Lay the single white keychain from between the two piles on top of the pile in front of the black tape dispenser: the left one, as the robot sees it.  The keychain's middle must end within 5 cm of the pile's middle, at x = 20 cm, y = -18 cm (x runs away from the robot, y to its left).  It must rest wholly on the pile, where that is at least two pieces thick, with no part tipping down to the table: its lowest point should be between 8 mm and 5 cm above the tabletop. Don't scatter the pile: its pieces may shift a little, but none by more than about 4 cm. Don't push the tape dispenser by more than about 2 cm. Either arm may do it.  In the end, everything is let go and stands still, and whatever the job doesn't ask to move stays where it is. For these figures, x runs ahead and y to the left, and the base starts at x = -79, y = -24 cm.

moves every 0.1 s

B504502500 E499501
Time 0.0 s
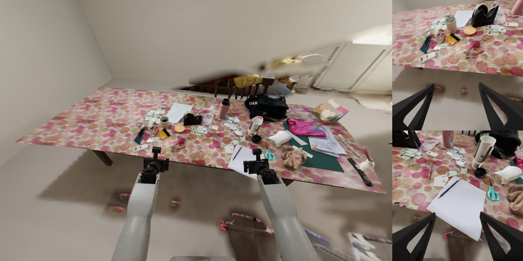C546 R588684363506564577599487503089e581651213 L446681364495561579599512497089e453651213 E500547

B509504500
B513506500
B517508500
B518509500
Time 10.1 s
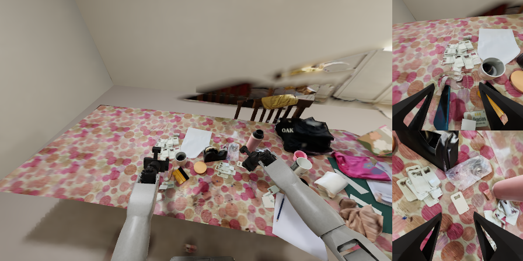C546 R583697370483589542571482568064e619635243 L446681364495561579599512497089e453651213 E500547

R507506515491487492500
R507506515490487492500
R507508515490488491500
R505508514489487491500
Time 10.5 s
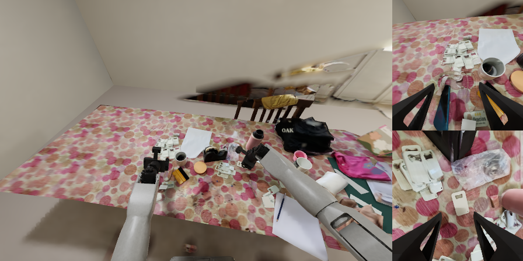C546 R583702372487596526557486581064e621628256 L446681364495561579599512497089e453651213 E500547

R504508513490489492500
R504506513491492493500
R500506510493493494500
R496502507497496498500
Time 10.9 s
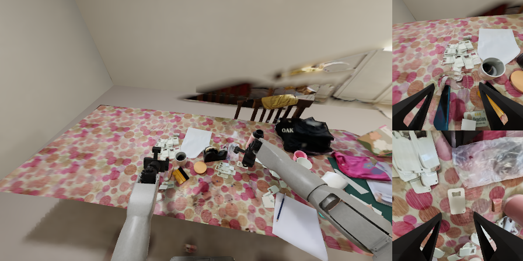C546 R586706375495599511544492589064e617622269 L446681364495561579599512497089e453651213 E500547

R497501505497497499500
R500506500495497497500
R502508501494496496500e486499512
R499505503495496497500e484498513
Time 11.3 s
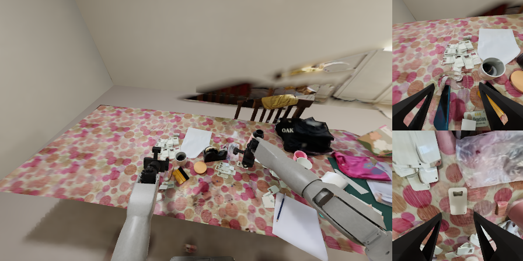C546 R587709375499600504539496592064e614621273 L446681364495561579599512497089e453651213 E500547

R495506503495495498500
R496504502496497499500
R498500502
R499498502
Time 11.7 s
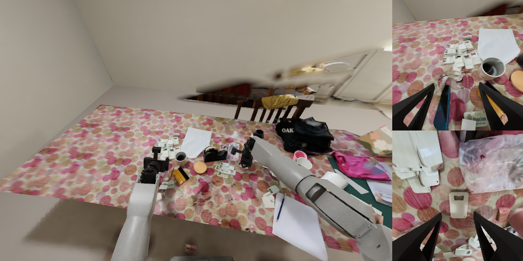C546 R585711376500600500536500593064e610620276 L446681364495561579599512497089e453651213 E500547

R500499500
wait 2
R500507501
R499513501
R499515501
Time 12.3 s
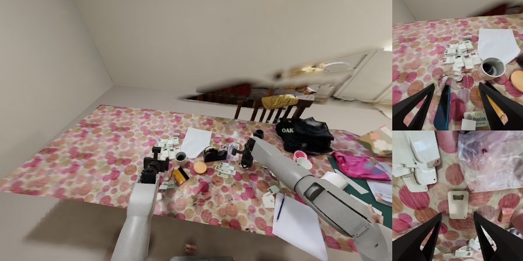C546 R587713375500600499537501593064e609621277 L446681364495561579599512497089e453651213 E500547

R496512501
R496510501
R498508501
R499506501
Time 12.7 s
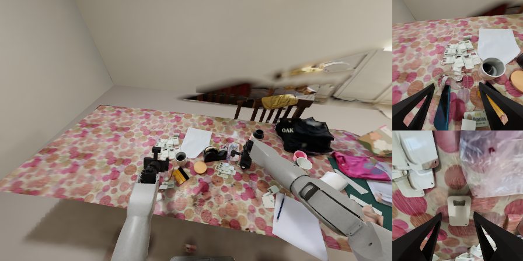C546 R586717375500600499536501593064e606622277 L446681364495561579599512497089e453651213 E500547

R499506502
R499507502
R498506501
R498503501
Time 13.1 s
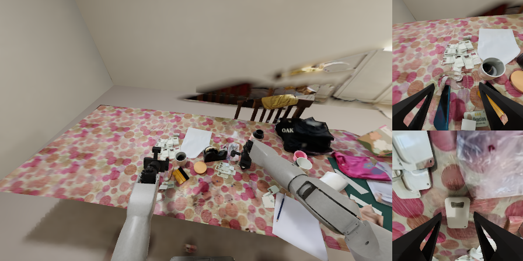C546 R586718376500600499537501593064e604622278 L446681364495561579599512497089e453651213 E500547

R498502501
R498502501
R498502501
R498502501
R499502501
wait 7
R499502500501500499472
R499502500501500499472
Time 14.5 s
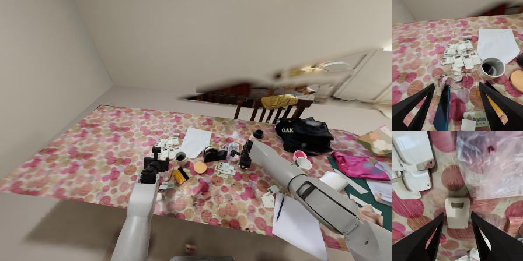C546 R585718376500600499537501593048e604622278 L446681364495561579599512497089e453651213 E500547

R500501501501500499483
R501501500501499500495
R501501499501499500495
R501501499500500499495
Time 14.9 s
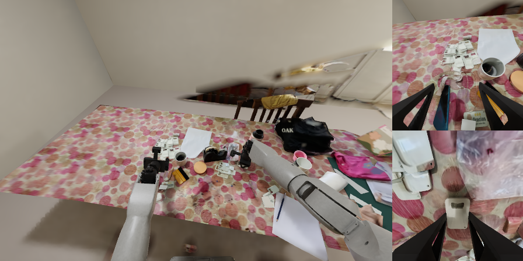C546 R585718376499600500537501593042e604622278 L446681364495561579599512497089e453651213 E500547

R500488498500498499505
R496474498500496500500
R486468496500495501500
R486469496500497500500
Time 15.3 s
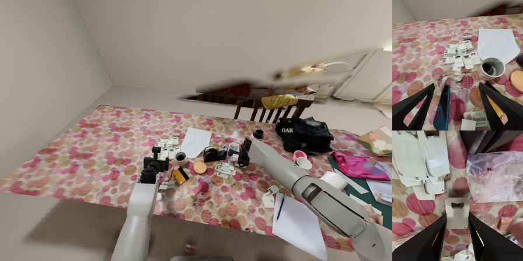C546 R581713375499600500531500595042e608621277 L446681364495561579599512497089e453651213 E500547

R487480496
R487491496499498500500
R491496496
R491496496
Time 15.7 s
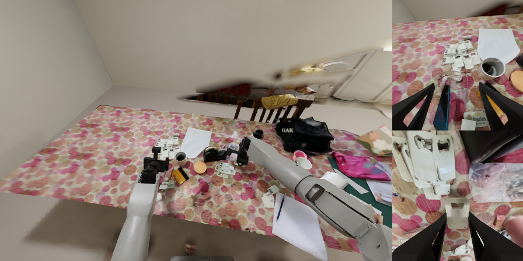C546 R577708374501600501529499596042e610621276 L446681364495561579599512497089e453651213 E500547

R492495497499499500500
R491495498
R491496497
R491496498499499501500
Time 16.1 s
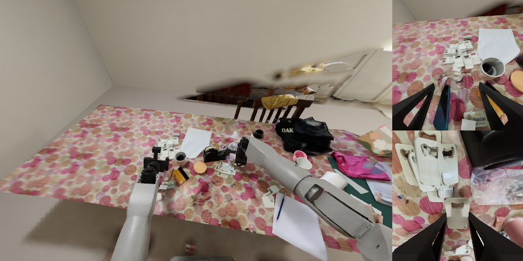C546 R575707374501600501528499596042e610621276 L446681364495561579599512497089e453651213 E500547

R495497498
R498497498
R499497499
R499497499
R500497499
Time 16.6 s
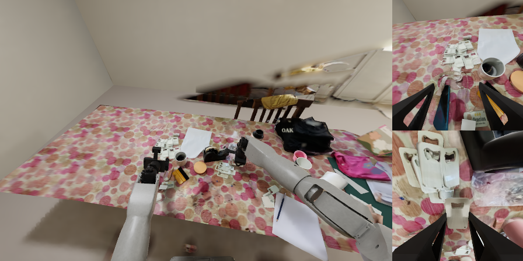C546 R573707373500600501528499596042e610621276 L446681364495561579599512497089e453651213 E500547

R500498499
R501498500
hold
hold
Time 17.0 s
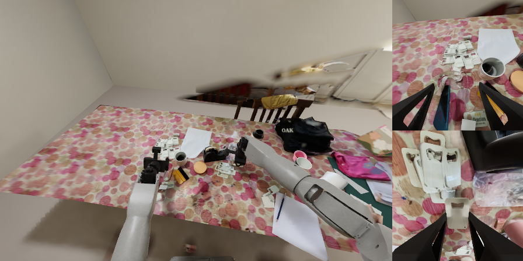C546 R573707373500600500528500596042e610621276 L446681364495561579599512497089e453651213 E500547

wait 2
R485500497
R470500493
R473500494
R469502493
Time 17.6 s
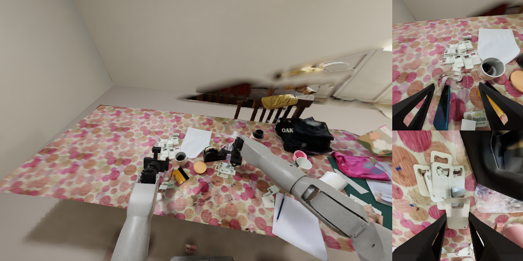C546 R565706372500600501527500596042e607622276 L446681364495561579599512497089e453651213 E500547

R473504493
R475505492
R480506494
R482507495
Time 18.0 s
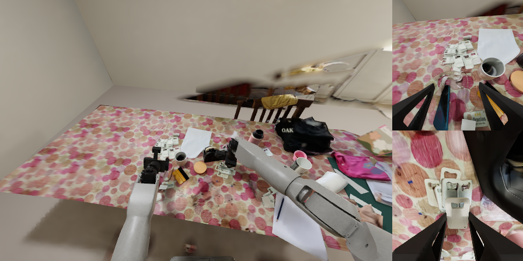C546 R557707370500600500527500596042e604623276 L446681364495561579599512497089e453651213 E500547

R484507496e485509496
R488507496e486509495
R489508494
R491508494
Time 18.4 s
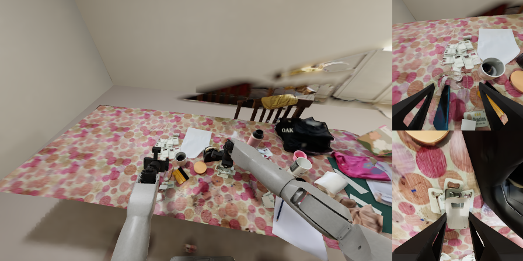C546 R552708370500600501526499596042e600626275 L446681364495561579599512497089e453651213 E500547

R494506496
R497507498
R498508498
R500508498
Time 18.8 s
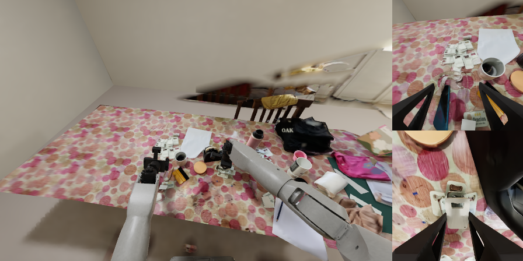C546 R551709369500600500527500596042e598626275 L446681364495561579599512497089e453651213 E500547

R500506498e493505496
R500504499e494505496
R499504497
R498504496
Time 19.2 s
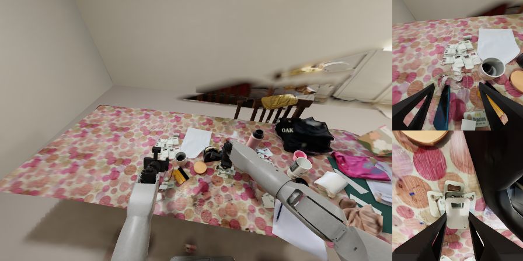C546 R552710370501600502527498596042e597627274 L446681364495561579599512497089e453651213 E500547

R499503497
R499502498
R499502498
R500502499
hold
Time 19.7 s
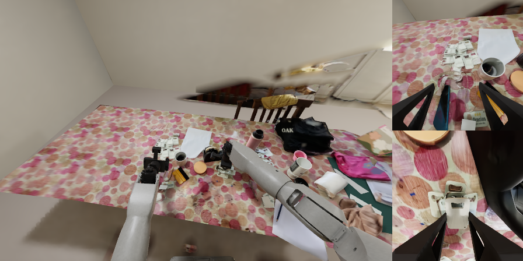C546 R551711369501600501527499596042e597628274 L446681364495561579599512497089e453651213 E500547

hold
hold
hold
R500500500500500500519
R500500500500500500519
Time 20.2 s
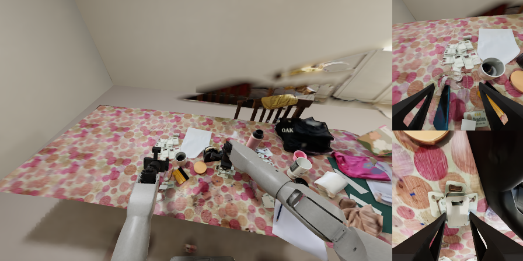C546 R551711369501600501527499596047e596628274 L446681364495561579599512497089e453651213 E500547

R500500500500500500513
hold
hold
hold
R501483500
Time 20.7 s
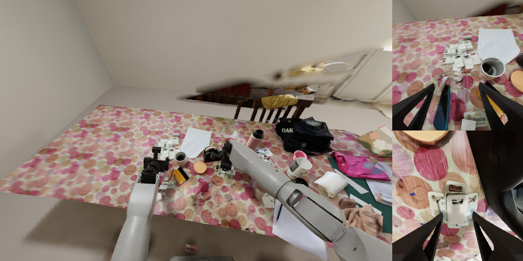C546 R551711368500600500527500596059e597627274 L446681364495561579599512497089e453651213 E500547

R503467499
R508458499
R521457503
R532463500
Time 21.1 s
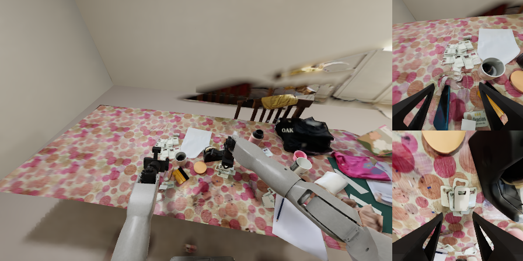C546 R552697366499600499526501597059e605625274 L446681364495561579599512497089e453651213 E500547

R535468496e530494489
R524481497e517499490
R510496498
R501504496
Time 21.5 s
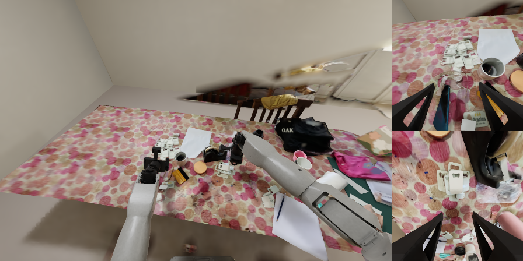C546 R562689367501600501528499596059e613623272 L446681364495561579599512497089e453651213 E500547

R497503497
hold
hold
hold
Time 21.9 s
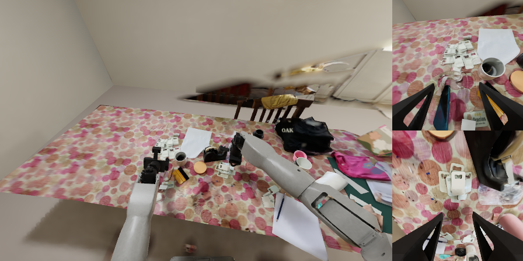C546 R561690366501600500527500596059e612623271 L446681364495561579599512497089e453651213 E500547

hold
hold
hold
hold
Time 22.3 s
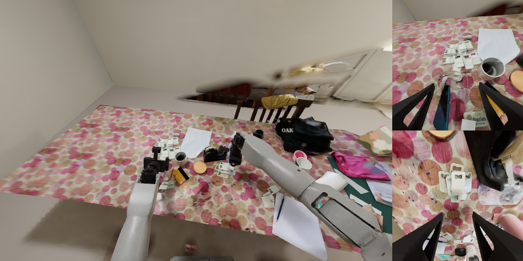C546 R561690366501600500527500596059e612623271 L446681364495561579599512497089e453651213 E500547

hold
hold
hold
hold
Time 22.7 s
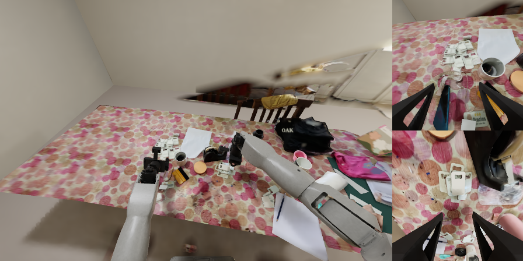C546 R561690366501600500527500596059e612623271 L446681364495561579599512497089e453651213 E500547

hold
hold
hold
hold
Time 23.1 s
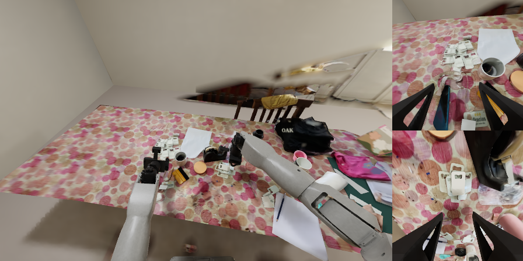C546 R561690366501600500527500596059e612623271 L446681364495561579599512497089e453651213 E500547

done
